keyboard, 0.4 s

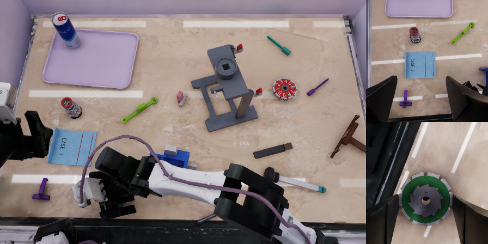R -216 884 122, -65 71 -27, -38 1 93, 75. L -341 622 234, 6 58 81, 100 0 -8, 71. Camera 907, -2 93 37, 100 2 0

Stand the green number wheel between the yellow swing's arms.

R> a6 r22 w2 i1 j1 x41
